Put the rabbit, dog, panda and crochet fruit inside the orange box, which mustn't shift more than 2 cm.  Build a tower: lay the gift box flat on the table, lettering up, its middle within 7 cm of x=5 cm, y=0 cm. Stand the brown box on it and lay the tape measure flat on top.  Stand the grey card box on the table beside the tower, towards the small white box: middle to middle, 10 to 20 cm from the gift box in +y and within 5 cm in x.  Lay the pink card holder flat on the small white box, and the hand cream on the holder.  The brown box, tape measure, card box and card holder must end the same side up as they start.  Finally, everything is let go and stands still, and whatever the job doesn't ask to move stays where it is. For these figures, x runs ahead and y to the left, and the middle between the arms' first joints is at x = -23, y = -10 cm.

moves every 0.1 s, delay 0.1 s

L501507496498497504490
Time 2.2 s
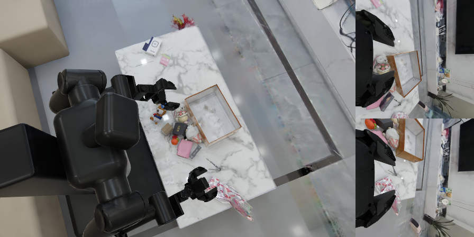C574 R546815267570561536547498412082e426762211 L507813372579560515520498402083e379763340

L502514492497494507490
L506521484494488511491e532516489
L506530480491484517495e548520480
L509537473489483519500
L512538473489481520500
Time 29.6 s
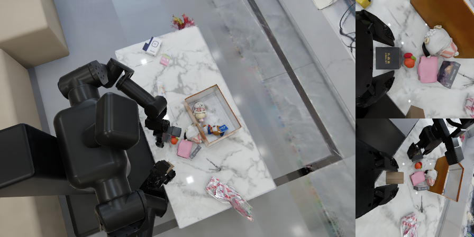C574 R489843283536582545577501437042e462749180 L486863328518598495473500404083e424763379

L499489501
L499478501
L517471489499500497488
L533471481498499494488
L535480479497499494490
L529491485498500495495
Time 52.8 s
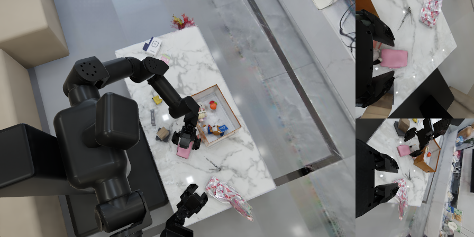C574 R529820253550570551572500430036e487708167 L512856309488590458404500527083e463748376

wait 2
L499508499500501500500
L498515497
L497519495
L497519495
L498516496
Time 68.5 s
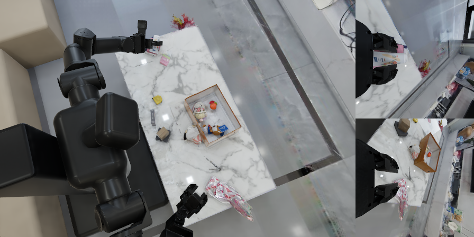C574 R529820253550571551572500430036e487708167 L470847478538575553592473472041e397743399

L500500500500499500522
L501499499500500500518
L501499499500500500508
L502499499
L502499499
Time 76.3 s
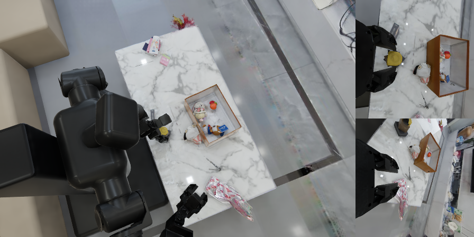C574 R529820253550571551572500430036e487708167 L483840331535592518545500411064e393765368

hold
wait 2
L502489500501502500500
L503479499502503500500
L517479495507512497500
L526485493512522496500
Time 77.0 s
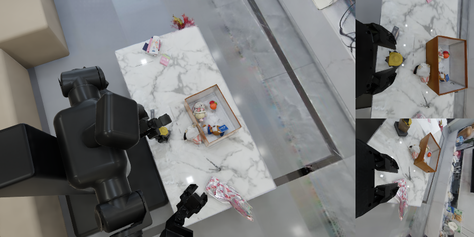C574 R529820253550571551572500430036e487708167 L483836331535592519541504409065e395765368

L532491491515527495500e530508499
L533498493517528495500e531508497
L531501492517527496500
L532501492518527497500
L534501491519527498500
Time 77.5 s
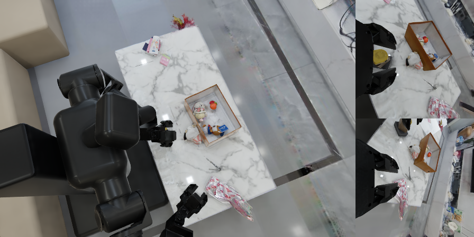C574 R529820253550571551572500430036e487708167 L499834326553582523491533406065e413768369

L536501491519527498500
L537501491520526498500
L537501492522526498500e551494494
L535502491521524499500
L534504493520522499500
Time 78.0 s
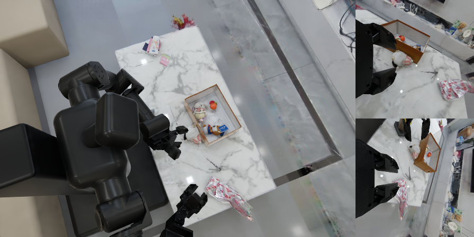C574 R529820253550571551572500430036e487708167 L516836321566572523454562437065e436766368

L527507496514516499500
L521510500510510499500
L511507502505504499500
L505501501
Le505497502
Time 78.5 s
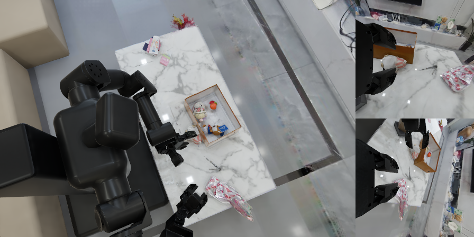C574 R529820253550571551572500430036e487708167 L524839319570568522445570455065e448762366

L501500501e505497502
L502500502
L501500501
L501500501
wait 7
L505507503498499500500
L510514506497497500500
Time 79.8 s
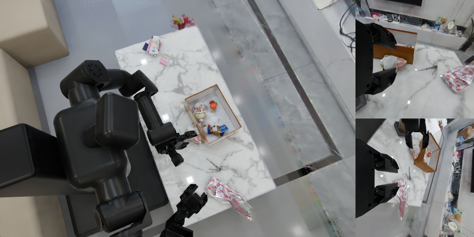C574 R529820253550571551572500430036e487708167 L525840319570568521446570453065e450762366

L512522509
L513528506
L511527504
L509522504
L507517503
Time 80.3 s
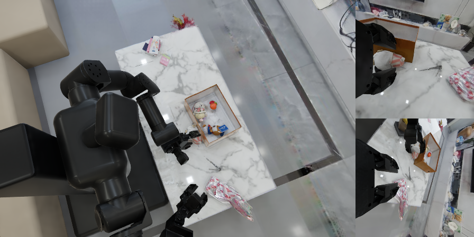C574 R529820253550571551572500430036e487708167 L531852322570568522447569451065e452761363

L505513502
L503506501500500500460
L501502501500500500460
L500500500500500500460
L500500500500500500460
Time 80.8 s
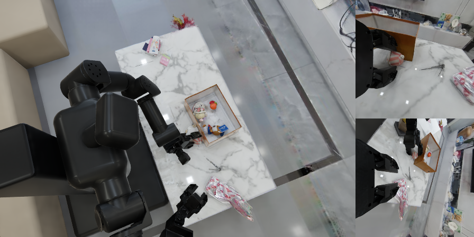C574 R529820253550571551572500430036e487708167 L532856323570568522447569451052e453762361

L500500500500500500460
L500501500500500500460
L499488500
L497476499
L497455495
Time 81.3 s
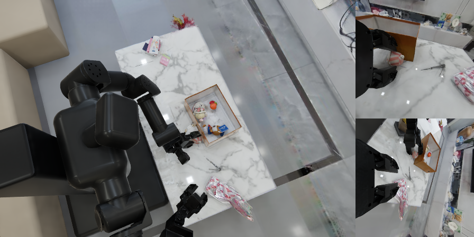C574 R529820253550571551572500430036e487708167 L531852324569569523447570452052e453761363

L495440493
L500433496496500499490
L504432499493498499490
L521443514484494500490
L536456523475491502490
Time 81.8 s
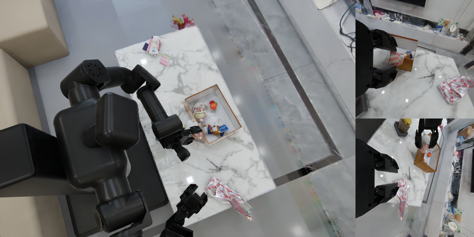C574 R529820253550571551572500430036e487708167 L531824323566573516447562442052e452757373

L550472540473488501490
L556485540471487500490
L553504545472486502490
L552513545472486503490
L543530539477489503490
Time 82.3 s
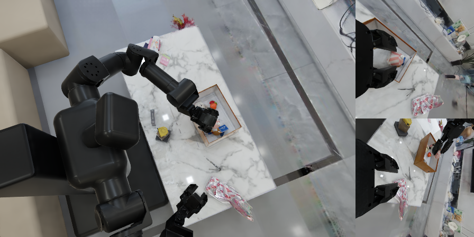C574 R529820253550571551572500430036e487708167 L554820338562578491459523412051e452748387

L536542535482490502490
L519551519489494502490
L508554509495497501490
L500543501
L497529500
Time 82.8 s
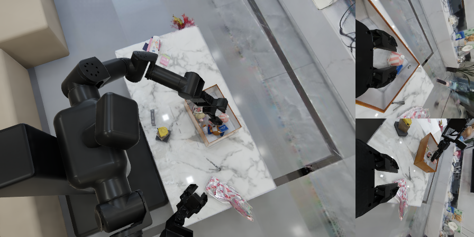C574 R529820253550571551572500430036e487708167 L568841350562576480469500405051e456750380

L499517500
L499514499
L498509499
L497505499
L496504499
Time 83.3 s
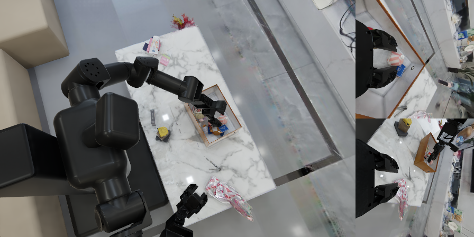C574 R529820253550571551572500430036e487708167 L568847350562576480469500405051e458752375

L496504499
L496504499
L496504499
L496504499
L497503499
L497503499
L497503499
L497503499
L497503499
L497503499
L497503499
L497503500
L497502500
L497502500
L497502499
L497502499500500501515
L497502499500500501515
L498502499500500501513
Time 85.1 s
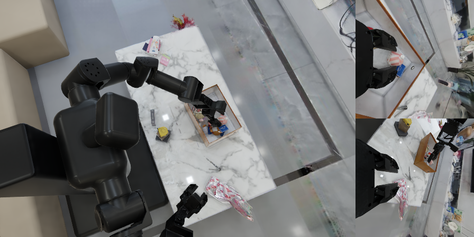C574 R529820253550571551572500430036e487708167 L567848350561577480469500405056e458752375

L504496500500500499506
L506494502
L506494502
L506494502
L506494502
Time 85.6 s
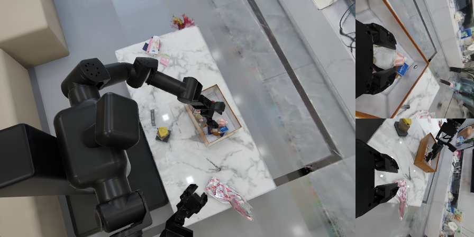C574 R529820253550571551572500430036e487708167 L565850349560578480469499405065e458752375

L506493502
L506494502
L504496501
L504496500
L504496501
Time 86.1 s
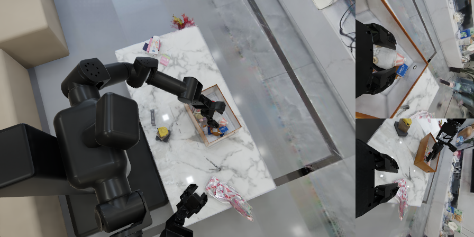C574 R529820253550571551572500430036e487708167 L566849349560577480469500405065e458752375

L503496501
L503497501
L503497500
L503497500
L503497500
L503497500
L503497500
L502497500
L502498500
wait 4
L499489501
L498478501
L491461509500497499500
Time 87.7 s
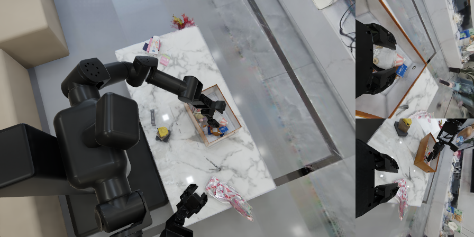C574 R529820253550571551572500430036e487708167 L566845350560577481470500405065e455751379

L484451514500495499500
L477451519499494500500
L475454519499493500500
L480465515500495499500e473497518
L485476509499497499500e480499510
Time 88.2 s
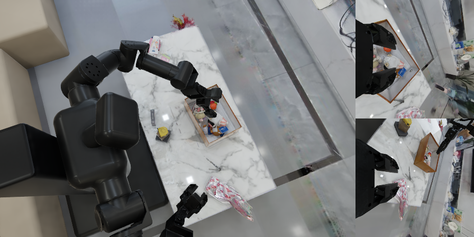C574 R529820253550571551572500430036e487708167 L557822361563577488481501402065e444747392

L491489502
L496497499
L498500496
L498500496
L498500496
L498500496
L498500496
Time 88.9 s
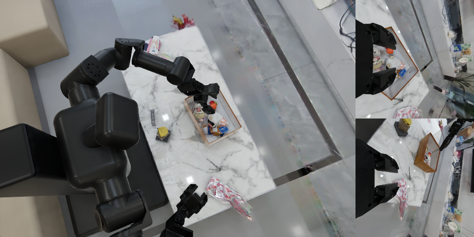C574 R529820253550571551572500430036e487708167 L555820362563576489483500401065e440747395

L499500498
hold
hold
hold
hold
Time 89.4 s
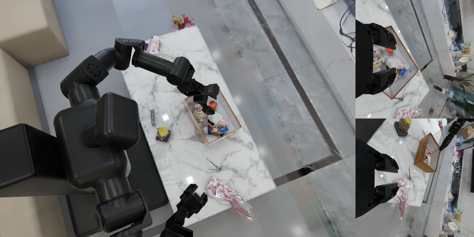C574 R529820253550571551572500430036e487708167 L555820361563577488483500402065e440747395

hold
hold
hold
hold
hold
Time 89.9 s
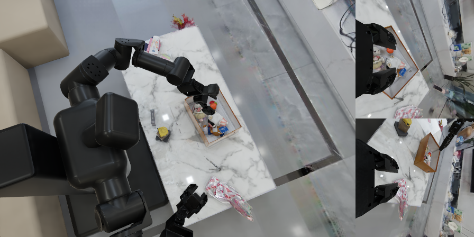C574 R529820253550571551572500430036e487708167 L555820361563577488482500402065e440747395

hold
hold
hold
hold
hold
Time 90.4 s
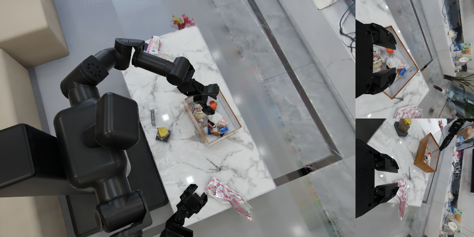C574 R529820253550571551572500430036e487708167 L555820361563576488482500402065e440747395

done
